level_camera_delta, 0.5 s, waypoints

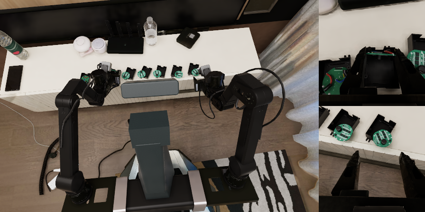R 196 826 408, -22 59 78, 96 0 27, 54. L -257 890 482, 16 49 85, 98 0 -19, 43. Camera 1073, -1 95 30, 100 1 0

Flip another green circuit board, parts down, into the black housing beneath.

R500500500500500500501 L500500501501500500515
